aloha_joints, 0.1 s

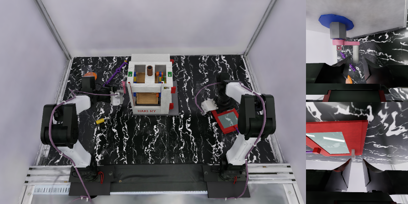R joints -1 103 63 -43 13 -109, 343 -383 46, 11 -24 -96, 95 31 4, 34. L joints 0 97 49 0 46 92, 409 219 91, 48 -71 -51, -72 1 -70, 40. Camera -183 11 959, 52 1 -86, 0 -100 -1
[0.002, 1.686, 0.853, 0.006, 0.800, 1.601, 0.46, -0.021, 1.802, 1.093, -0.746, 0.230, -1.907, 0.40]

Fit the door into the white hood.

[0.002, 1.686, 0.853, 0.006, 0.801, 1.601, 0.46, -0.025, 1.823, 1.046, -0.702, 0.229, -1.920, 0.41]
